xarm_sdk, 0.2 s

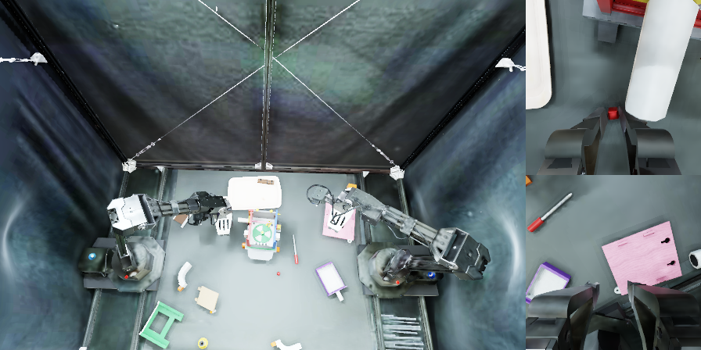R 146 -271 171, 0 -1 -100, 86 -50 0, 29. L 171 138 15, 0 0 -100, -99 -11 0, 11. Camera -212 12 1254, 44 -1 -90, 2 -100 2
right.set_servo_cartesian([145.9, -270.7, 171.0, 179.8, 0.4, 59.7])
right.set_gripper_position(378)
left.set_servo_cartesian([170.6, 137.7, 14.8, 179.8, -0.2, -83.9])
left.set_gripper_position(141)

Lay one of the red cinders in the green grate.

right.set_servo_cartesian([145.7, -270.6, 171.0, 179.8, 0.4, 59.8])
left.set_servo_cartesian([170.4, 138.1, 14.9, 179.8, -0.2, -83.9])
left.set_gripper_position(0)
